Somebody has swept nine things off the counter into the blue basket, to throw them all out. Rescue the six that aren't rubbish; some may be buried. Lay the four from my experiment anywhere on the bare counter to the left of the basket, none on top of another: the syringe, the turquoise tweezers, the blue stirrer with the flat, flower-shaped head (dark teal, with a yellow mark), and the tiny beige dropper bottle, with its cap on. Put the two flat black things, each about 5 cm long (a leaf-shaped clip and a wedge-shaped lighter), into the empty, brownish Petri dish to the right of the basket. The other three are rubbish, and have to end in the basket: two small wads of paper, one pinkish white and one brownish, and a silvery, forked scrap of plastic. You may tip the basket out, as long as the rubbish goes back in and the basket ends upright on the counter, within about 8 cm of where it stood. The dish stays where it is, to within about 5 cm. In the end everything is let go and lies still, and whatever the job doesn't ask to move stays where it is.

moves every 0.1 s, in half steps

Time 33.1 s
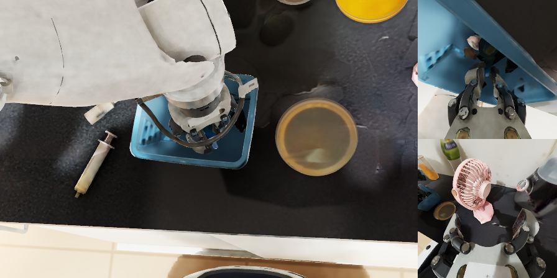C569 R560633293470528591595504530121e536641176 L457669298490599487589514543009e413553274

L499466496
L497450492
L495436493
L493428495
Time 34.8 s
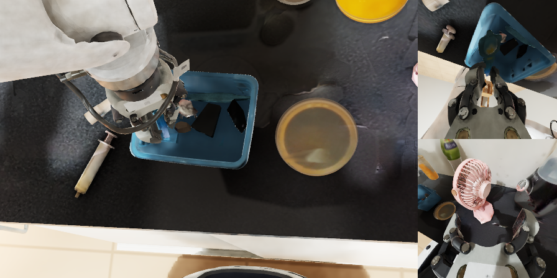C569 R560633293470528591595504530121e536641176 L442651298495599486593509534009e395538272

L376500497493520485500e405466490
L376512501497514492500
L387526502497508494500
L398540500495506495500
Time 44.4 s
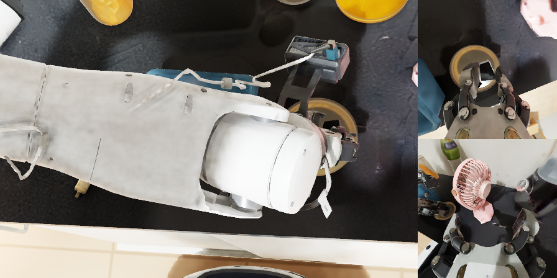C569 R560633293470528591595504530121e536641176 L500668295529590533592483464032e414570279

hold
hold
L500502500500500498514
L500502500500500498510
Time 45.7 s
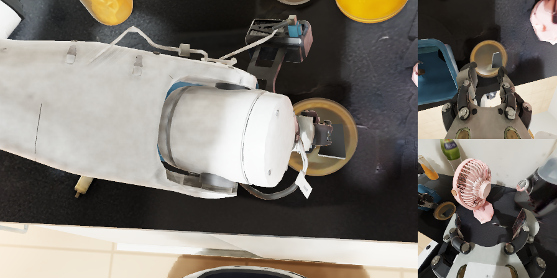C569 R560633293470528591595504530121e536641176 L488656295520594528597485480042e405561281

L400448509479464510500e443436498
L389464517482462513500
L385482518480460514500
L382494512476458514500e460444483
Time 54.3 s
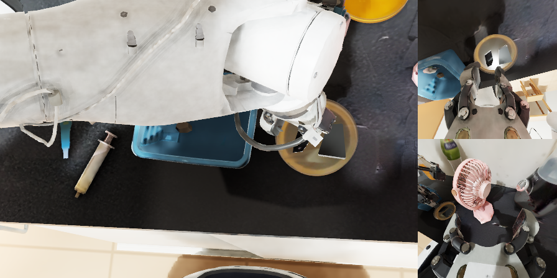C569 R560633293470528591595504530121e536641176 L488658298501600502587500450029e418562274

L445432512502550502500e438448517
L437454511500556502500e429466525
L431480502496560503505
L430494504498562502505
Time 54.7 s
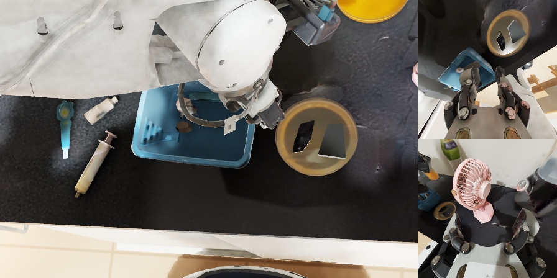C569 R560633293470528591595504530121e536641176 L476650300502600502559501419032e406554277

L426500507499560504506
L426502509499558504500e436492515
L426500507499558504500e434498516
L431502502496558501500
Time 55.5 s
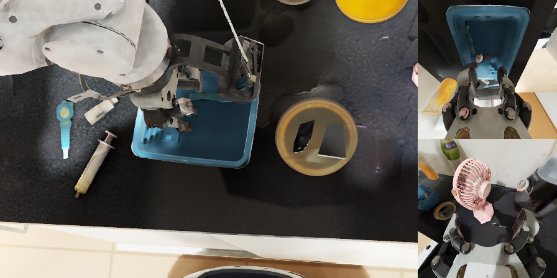C569 R560633293470528591595504530121e536641176 L451650303499600501487501401041e386549280

L500502498e495508505
hold
hold
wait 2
L512510510526498496494
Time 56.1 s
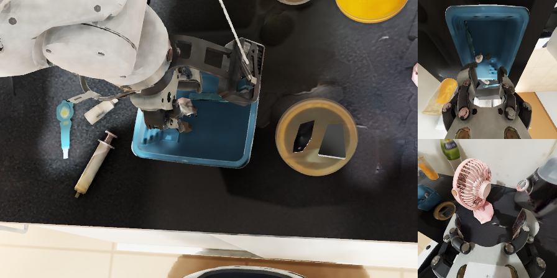C569 R560633293470528591595504530121e536641176 L452650304500600505487505401040e386550280

L522520521551498491494
L522528512555502490487
L519534513554502493487
L511552516530500497487e529534513
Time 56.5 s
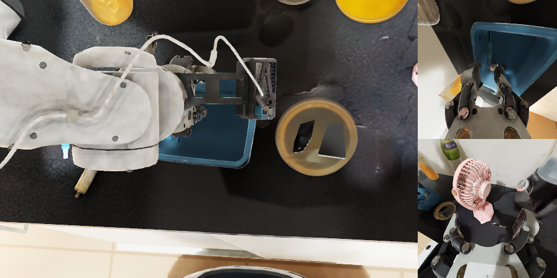C569 R560633293470528591595504530121e536641176 L457655309507591542490542410024e391549279

L505566517506502501489e518554523
L500562520496498503492
L501548516
L500538514
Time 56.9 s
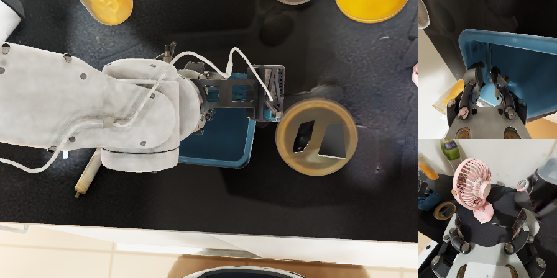C569 R560633293470528591595504530121e536641176 L457666313506590542490543410015e394557282

L500536512
L501526506
L500516502
L500510500
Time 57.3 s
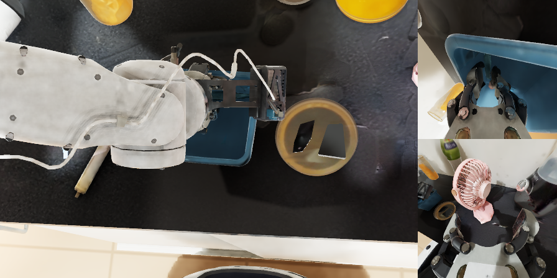C569 R560633293470528591595504530121e536641176 L458670315506591542490542410015e395560283

L498510498
L500508490492502501500
L503506483482502501500
L505502481478500502500e485516507
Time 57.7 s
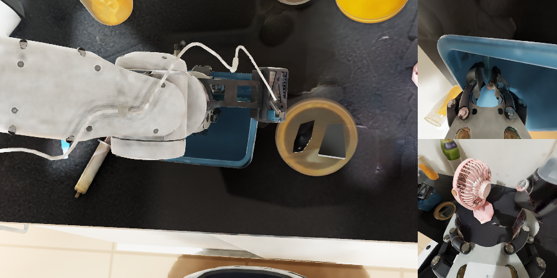C569 R560633293470528591595504530121e536641176 L458671313505594535488535407015e395561284

L502504479476498502500e485518509
L504504477476498502500
L504506477476500502500
L501500484486500502500
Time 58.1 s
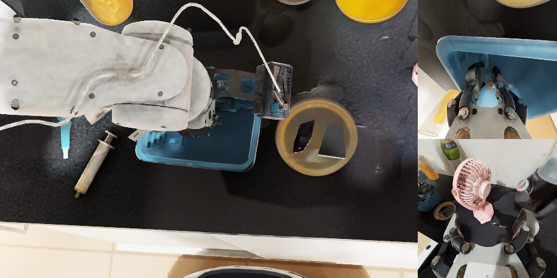C569 R560633293470528591595504530121e536641176 L458671309503598521488521403015e393563284

L499494492
L500492500
L501496504
L501504504
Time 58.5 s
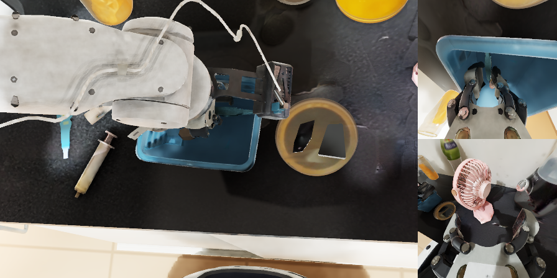C569 R560633293470528591595504530121e536641176 L459670309503598520489520403015e393563284

L500510502
L500510498
L498506498
hold
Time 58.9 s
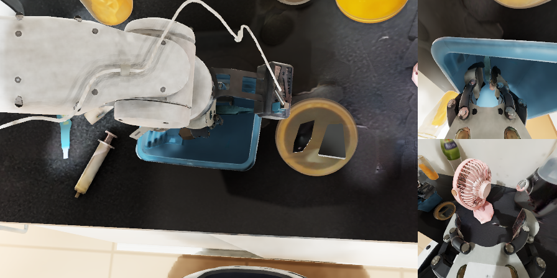C569 R560633293470528591595504530121e536641176 L459671309503598520489520403015e393564285

hold
L500502498498502500495
L500502498498502500495
L500502500500500500494
L500502500500500500494
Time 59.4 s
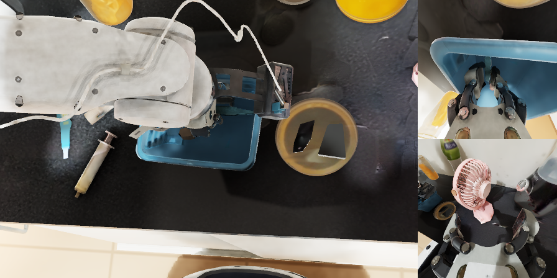C569 R560633293470528591595504530121e536641176 L459672309503598519488519403011e393564285

L500500500500500500495
L500500498500500500505
L498490498
L497480496
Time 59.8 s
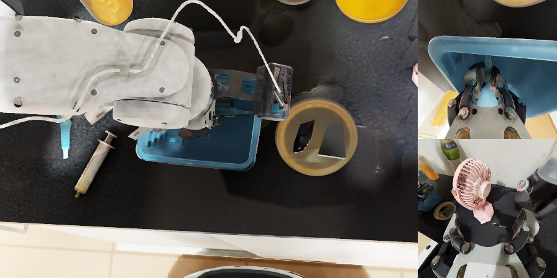C569 R560633293470528591595504530121e536641176 L458671309503598519488519403011e393563284

L495466495
L497458492
L492442489
L489428486
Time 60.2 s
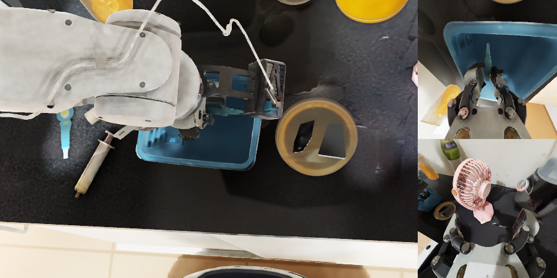C569 R560633293470528591595504530121e536641176 L456662307503598519488519402011e389558283

L489422484e460464491
L489424482e458470491
L496454489
L502480498
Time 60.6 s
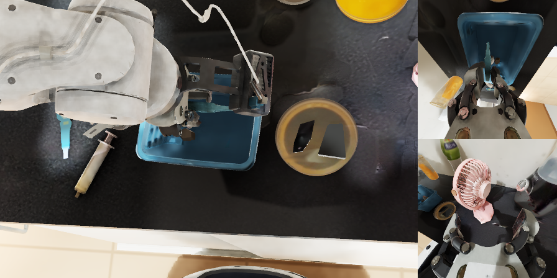C569 R560633293470528591595504530121e536641176 L455651304503598519488519403011e383553282

L500496500
L500496500
L500496500
hold
hold
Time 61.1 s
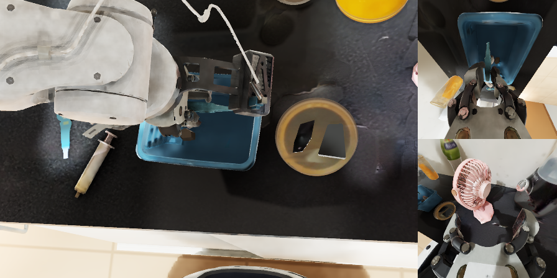C569 R560633293470528591595504530121e536641176 L455651304503598519488519403011e382552281

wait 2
L452498490494506501500
L405498480490514502500
L380498478488516502500
L382498474488516502500e382508476
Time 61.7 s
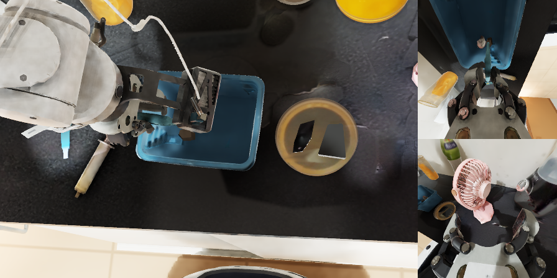C569 R560633293470528591595504530121e536641176 L437650300503599512478513403011e366551279

L384500476488514502500e383518472
L390506473486514502500
L394516476490512504500
L399524477494508501500
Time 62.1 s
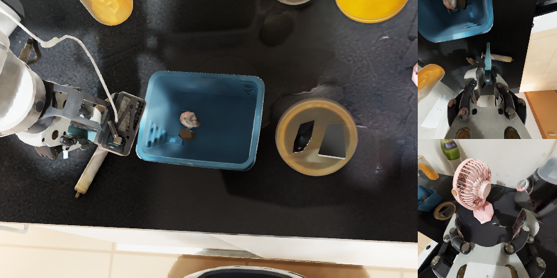C569 R560633293470528591595504530121e536641176 L414652296502600506468506405011e346554271

L404534474494504501500e413540454
L408538475494504501500e418548451
L412542475494504501500
L412540475494504499500
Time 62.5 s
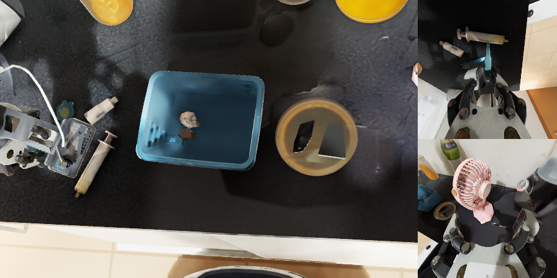C569 R560633293470528591595504530121e536641176 L396658293501600503464504407011e330562261

L414540474494504499500
L414540474494502501500
L444546479
L471550487
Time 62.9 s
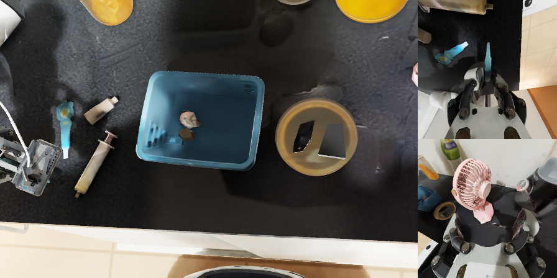C569 R560633293470528591595504530121e536641176 L382666289501600501462502407011e321568252

L488540490
L495528493
L499514496
L499506496
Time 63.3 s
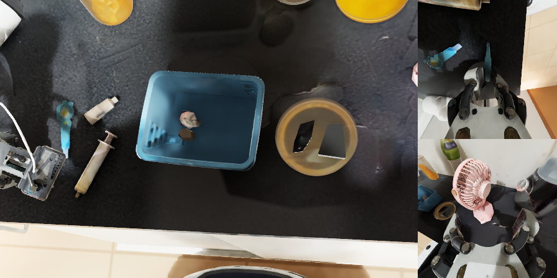C569 R560633293470528591595504530121e536641176 L381671289501600501463501407011e321570252

hold
hold
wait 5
L500500500498502500514
L500500500498502500514
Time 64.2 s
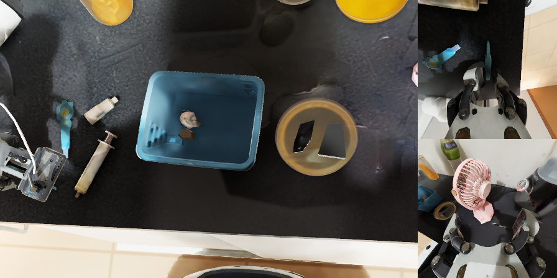C569 R560633293470528591595504530121e536641176 L381671288501600500462500407019e321570252

L500500502500500500510
hold
hold
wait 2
L500472500
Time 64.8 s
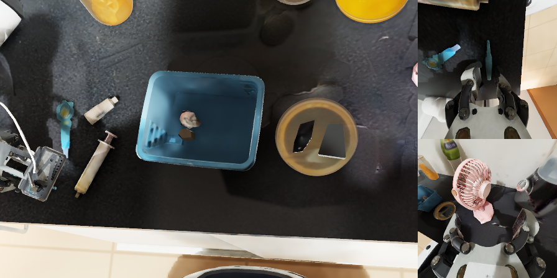C569 R560633293470528591595504530121e536641176 L381670288501600499462500407024e321569252

L500444502
L501426518504500499511
L501422526504500499511
L501418530504500499519
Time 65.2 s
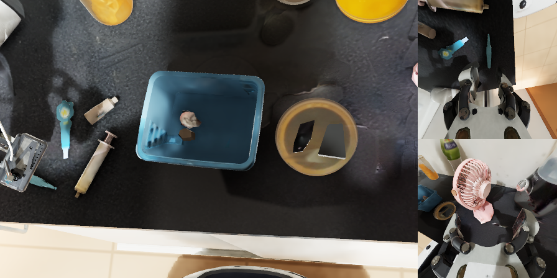C569 R560633293470528591595504530121e536641176 L381657289502600498462499407037e320565249

L500414535504500499514
L500414536504500501520
L501414538504500501514
L499448527504500501508
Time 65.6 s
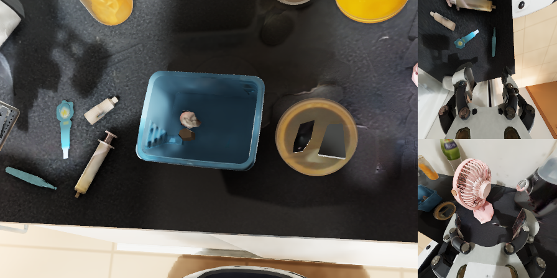C569 R560633293470528591595504530121e536641176 L382641295502600499462499407059e321559248

L497480515
hold
hold
hold
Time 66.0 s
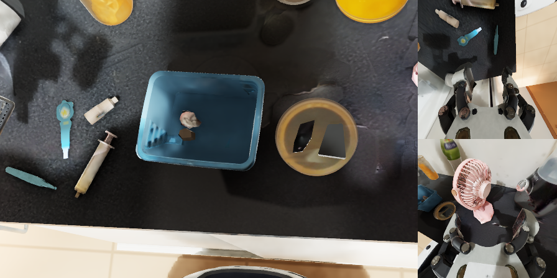C569 R560633293470528591595504530121e536641176 L382640296502600500462500407060e321558248

hold
hold
hold
hold
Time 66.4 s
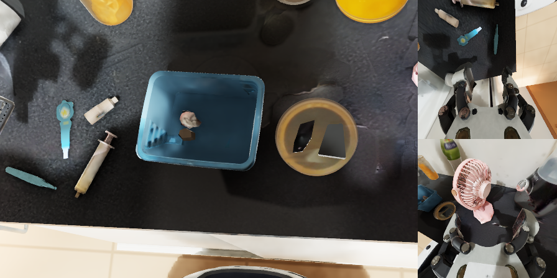C569 R560633293470528591595504530121e536641176 L382640296501600500462500407060e321558247

hold
hold
hold
hold
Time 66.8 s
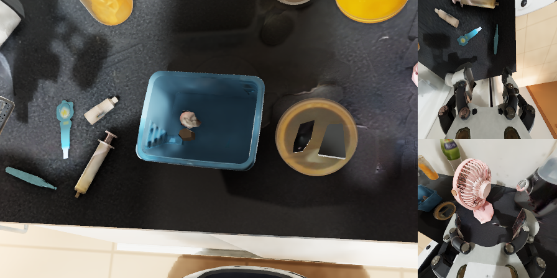C569 R560633293470528591595504530121e536641176 L381640296501600500462500407060e321558247

hold
hold
hold
hold
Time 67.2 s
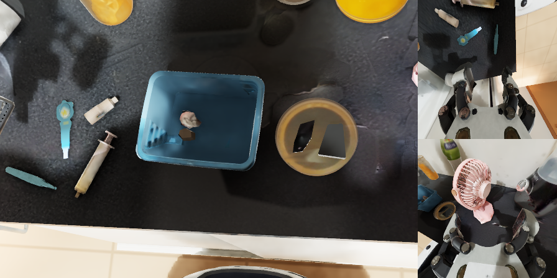C569 R560633293470528591595504530121e536641176 L381640296501600500462500407060e321558247

done
